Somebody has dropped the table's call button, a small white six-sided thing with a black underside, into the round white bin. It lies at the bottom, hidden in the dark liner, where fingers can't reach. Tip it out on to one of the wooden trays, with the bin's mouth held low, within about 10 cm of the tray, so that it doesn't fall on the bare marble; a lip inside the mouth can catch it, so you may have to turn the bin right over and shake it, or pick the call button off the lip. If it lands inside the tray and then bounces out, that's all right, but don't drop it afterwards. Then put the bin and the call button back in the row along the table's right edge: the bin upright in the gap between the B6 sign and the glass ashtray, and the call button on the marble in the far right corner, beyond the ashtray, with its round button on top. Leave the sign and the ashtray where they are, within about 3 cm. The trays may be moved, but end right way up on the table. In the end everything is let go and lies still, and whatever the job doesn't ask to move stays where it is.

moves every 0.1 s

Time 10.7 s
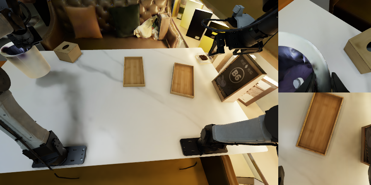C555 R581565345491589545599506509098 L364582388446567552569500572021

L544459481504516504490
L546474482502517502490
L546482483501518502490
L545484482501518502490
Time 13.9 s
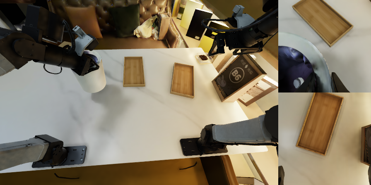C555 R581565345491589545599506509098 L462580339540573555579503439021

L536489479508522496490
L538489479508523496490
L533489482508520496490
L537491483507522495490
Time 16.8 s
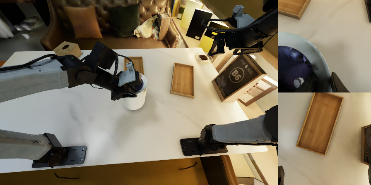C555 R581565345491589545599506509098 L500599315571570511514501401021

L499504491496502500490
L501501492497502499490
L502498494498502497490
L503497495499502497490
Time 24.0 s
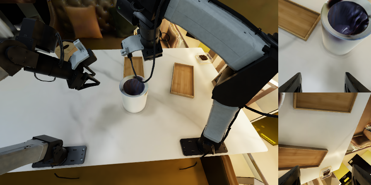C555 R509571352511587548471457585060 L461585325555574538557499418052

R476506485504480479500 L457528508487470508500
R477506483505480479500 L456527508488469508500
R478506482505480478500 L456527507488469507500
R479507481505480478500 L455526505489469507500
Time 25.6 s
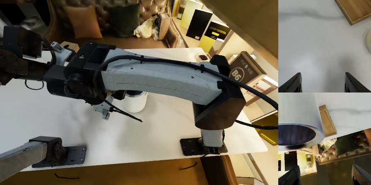C555 R478583319511570570404488527060 L440591334524579556593498462052

R502506491507491482500 L488517494492494504500
R503506493506493484500 L488518494492495504500
R504505495506494485500 L488518494492495504500
R505503496506494486500 L488517494492495504500
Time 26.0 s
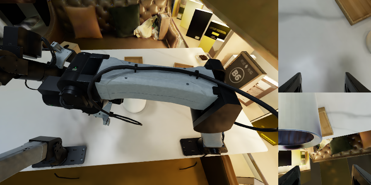C555 R476585316511568573402493521060 L440591334524579556593498463052

R505503497506495487500 L488517494492495504500
R506503499505496488500 L488517494492495504500
R507503501505497488500 L488517494492495504500
R507501503504499491500 L488517494492495504500
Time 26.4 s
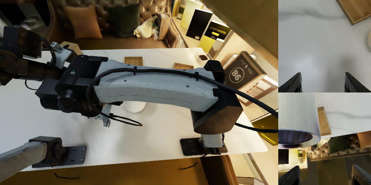C555 R475585315510567574402495518060 L439591334523580556593499464052

R506498503504500494500 L490516494492496504500
R505495503503500497500 L493514494492497503500
R505496503503500497500 L496512494493498502500
R505496503503500497500 L497511494494498501500
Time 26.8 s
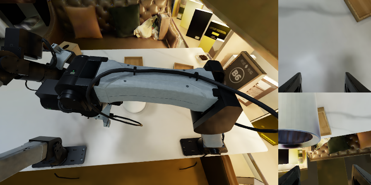C555 R475585315510567574402495518060 L437593334520581555594500466052

R505496503503500497500 L498509495494499500500
R505496503503500497500 L498509495495499500500
R505496503503500497500 L498508495495499500500
R505496503503500497500 L499509495495499500500
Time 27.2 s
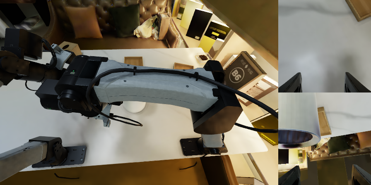C555 R475584315510567574402495518060 L437593334519581555594500467052

R505496503503500497500 L499508495495500500500
R505497502502500497500 L499508495495500500500
R505498501502500497500 L499508495495500500500
R504498500501500497500 L500508495495500500500
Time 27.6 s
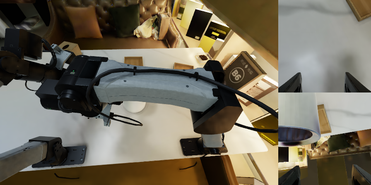C555 R475584316510565575402495518060 L436593334519582555594500467052

R504499500 L500508495495500500500
R504499500 L500507495495500500500
R503499500 L500507496496500500500
R503499500 L500506496496500500500
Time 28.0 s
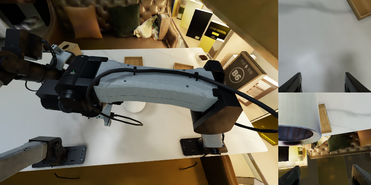C555 R476584316511565575402496518060 L436594334519582554594500467052

R503499500 L500506496496500500500
R503499501 L500506496496500500500
R503499500 L500506497496500500500
R503499500 L500506497496500500500
R503499500 L500506497496500500500
R503499500 L500505497497500500500
R503499500 L500505497497500500500
R502499500 L500504497
R502499500 L500504497
L500504497
L500504497
L500504497
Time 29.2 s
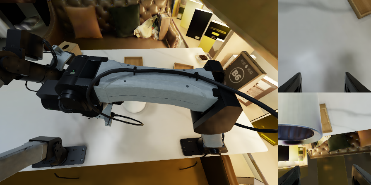C555 R476584316511565575402496518060 L436594333519583553594499467052

L501503498
L501503498
L501502499
hold
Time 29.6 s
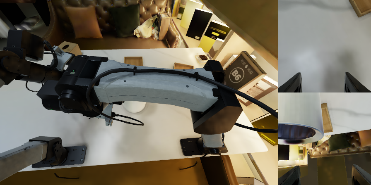C555 R477584316512565575402498518060 L436595333519583552594499467052

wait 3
R500509512500502499500
R502519523499505498500
R504529531498506496500
R506538536498507495500
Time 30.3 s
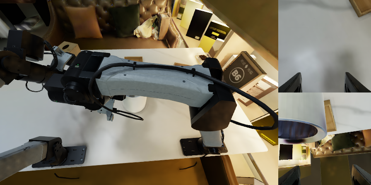C555 R479586322517565574403499523060 L436595333519584552594499467052

R503537527497505495500
R501536525497503497500
R501535526497503498500
R501531521498502499500
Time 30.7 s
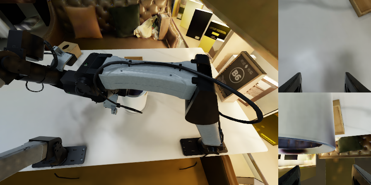C555 R481594331524564573404504528060 L436595333519584551594499467052

R501529522
R500528518
R498524514
R498519514498499503500
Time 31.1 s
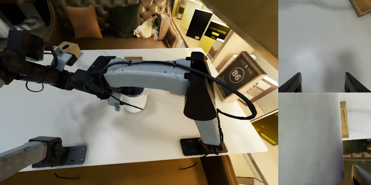C555 R483600336527564572405507529060 L436595333519584551594499467052

R497516512499499505500
R498515510499499504500
R498513508499499504500
R497508507499499505500
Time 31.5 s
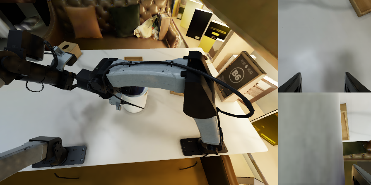C555 R483604339527564572405507529060 L436595333519584551594499467052

R498508506499499505500
R499507505498499505500
R499508504498500504500
R500505502498500503500
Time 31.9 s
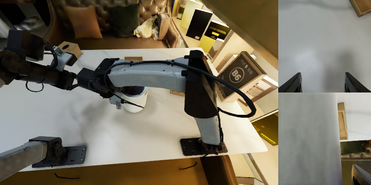C555 R483604340525564573404506528060 L436595333519584551594499467052

R501503499
R500503498
R500503498
R500503498
R500503498
R500503498
R500503498
R500503498
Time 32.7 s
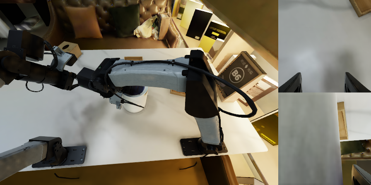C555 R483604341525564573404505529060 L436595333519584551595499467052

R500503498
R500503499
R500503499
R500502499
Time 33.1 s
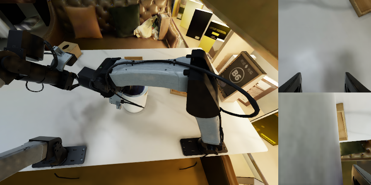C555 R483604341524565572404504529060 L436595333519584551595499467052

R500502499
R500502499
R500502499
R500502499
R501502499
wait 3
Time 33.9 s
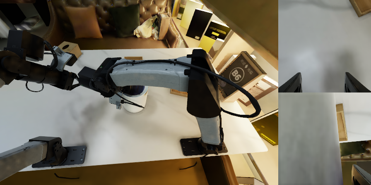C555 R483604340524565572404503529060 L436595333519584551595499467052

hold
R500502499500500499460
R500502499500500499460
R500501500501500499460
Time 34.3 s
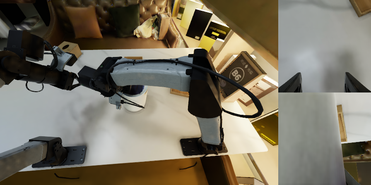C555 R483604340523567571404502528027 L436595333519584551595499467052

R501502501502500498473
R501502502502500498473
R501501502502500498473
R501499502502500497490
R501497502502500497490
R501494502502500497490
R501490502502500497490
R501487502502500497490
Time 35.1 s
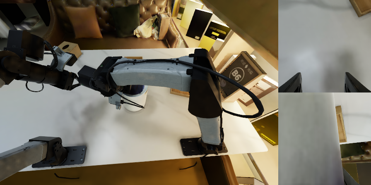C555 R483604340522568570404502528026 L436595333519584551595499467052

R502484502503500497490
R501483504504500497490
R500482505505501498490
R499482505505501499490
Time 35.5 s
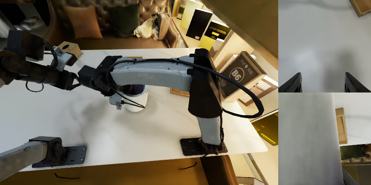C555 R483604339523569569404504528026 L436595333519584551595499467052

R499484506505501499490
R499485506505500499490
R499485506505501499490
R499485506506501499490
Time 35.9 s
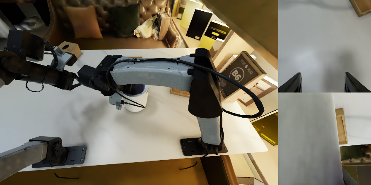C555 R483604339523569569404504528026 L436595333519584551595499467052

R499485506506501499490
R499485506506501499490
R499485506506501499490
R499485506506501499490
R499485507506501499490
R499487506506500499490
R500491506505500498490
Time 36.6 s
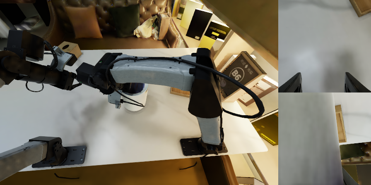C555 R483602339522569569404503528026 L436595333519584551595499467052

R502493505505501497490
R502493505505501497490
R501493505505501497490
R501494506505500498490
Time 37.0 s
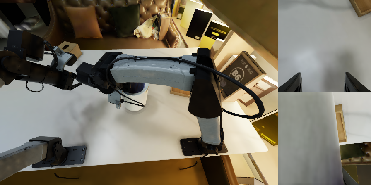C555 R483601339522569569404503528026 L436595333519584551595499467052

R501495506505500498490
R501496506505501498490
R501496506505501498490
R501496506505501498490
R501496506505500498490
R501496506505500498490
R500496505505500498490
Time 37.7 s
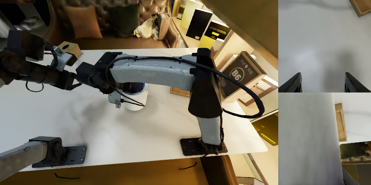C555 R483601339523568569404503528026 L436595333519584551595499467052

R500497505505500498490
R500497505504500498490
R500497504504500498490
R500497504504500498490
R500497504504500498490
R500497504504500498490
R500497504504500498490
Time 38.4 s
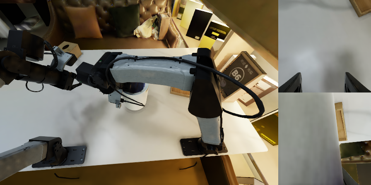C555 R483601339523568570404504528026 L436595333519584551595499467052

R500497504504500498490
R500498504503500499490
R499499503
hold
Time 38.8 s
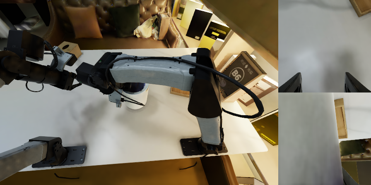C555 R483600340524566571404504528026 L436595333519584551595499467052

hold
hold
hold
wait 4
R499492500
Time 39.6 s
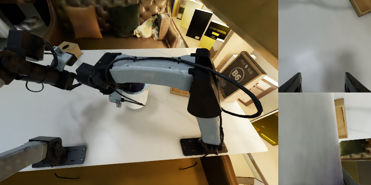C555 R483600340524566572404504528026 L436595333519584551595499467052

R500484499501500501490
R506477502500502502490
R514473505498505502490
R521474511494507505490
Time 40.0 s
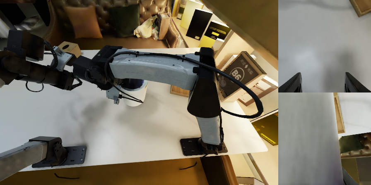C555 R482594342522565572404499530026 L436595333519584551595499467052

R526475517492510509490
R528481522490512513490
R526482522490512517490
R521481523491512521490
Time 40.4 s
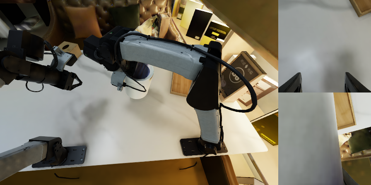C555 R490589353526570566409494542026 L436595333519584551595499467052

R518479523492511524490
R515475525494511527490
R513473526496510528490
R510470528498509530490
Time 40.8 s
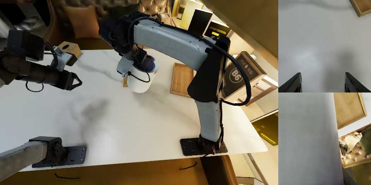C555 R498587365525577559418485555026 L436595333519584551595499467052

R508468529500509532490
R500470518501506528490
R500468519502505528490
R501466522503505529490
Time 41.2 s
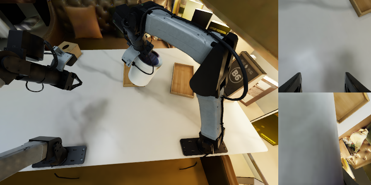C555 R504585374519581555426475563026 L436595333519584551595499467052

R498467517503504527490
R502466523505505528490
R503465526506505529490
R502465528506504530490
